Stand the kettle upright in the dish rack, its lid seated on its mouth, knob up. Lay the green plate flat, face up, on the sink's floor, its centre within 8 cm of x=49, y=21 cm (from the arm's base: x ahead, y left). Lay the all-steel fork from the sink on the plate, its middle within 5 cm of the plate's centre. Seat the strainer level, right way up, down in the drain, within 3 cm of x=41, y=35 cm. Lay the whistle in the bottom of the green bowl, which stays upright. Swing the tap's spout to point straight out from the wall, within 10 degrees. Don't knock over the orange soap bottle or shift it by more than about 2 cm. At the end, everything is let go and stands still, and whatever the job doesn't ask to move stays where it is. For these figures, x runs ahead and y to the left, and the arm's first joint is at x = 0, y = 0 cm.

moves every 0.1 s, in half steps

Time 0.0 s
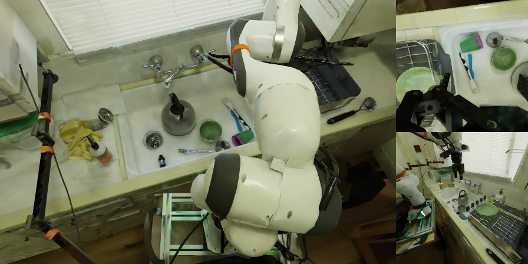C564 R557687383508600496402507483089e528606269

R480522497498500501492
R459542492496500499492
R439560490494500500494
R443550495
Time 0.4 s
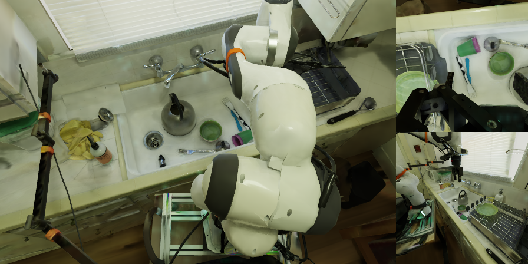C564 R553692381509599493402507481080e527606269

R437554497498502501492
R435556496498502501492
R426564495497502503492
R439552497
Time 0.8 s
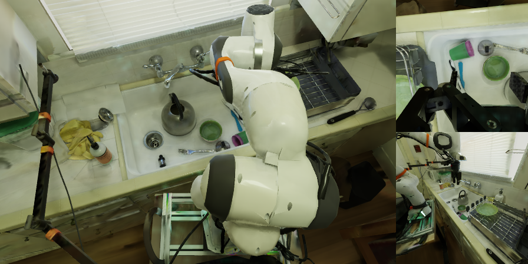C564 R545700379509599490402507480072e527606270

R437554497497504503493
R435556496497504503493
R426564495496504501493
R437552497
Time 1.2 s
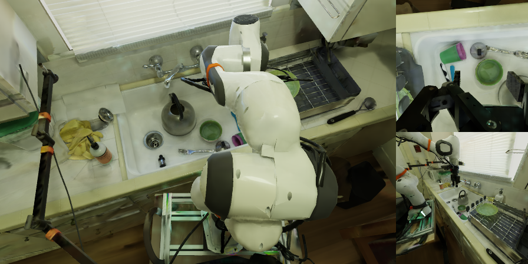C564 R538707378509599488402506480065e527605272

R435554498496504501494
R433556497497504503494
R426564495497504503494
R439552497
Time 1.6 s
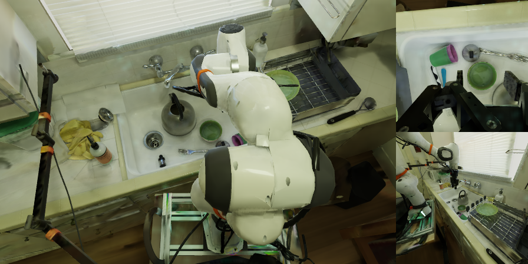C564 R530716377509598485402506479059e526605275

R437554495496504501500
R434556494494504502500
R425564493494504502500
R437552495
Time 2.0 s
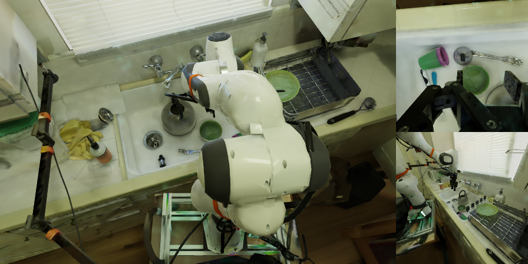C564 R520725375510598482403506478059e525604281

R437556495496504501495
R432560495496504501495
R425566493494504502500
R438554493494504502500
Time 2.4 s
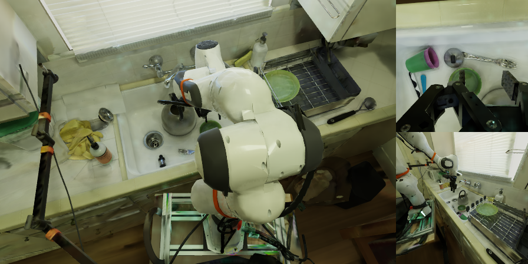C564 R512733374510597479403505478054e524604288

R436556494494504502500
R432558495494504502500
R423566494494504502500
R437552495496504501500
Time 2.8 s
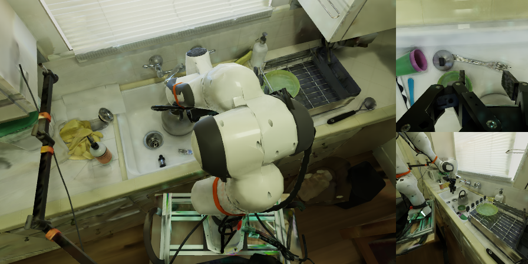C564 R506740372510597477403505477054e522604294

R435556496494504502500
R431558497494506502500
R422564496494506502500
R434550501494504502500
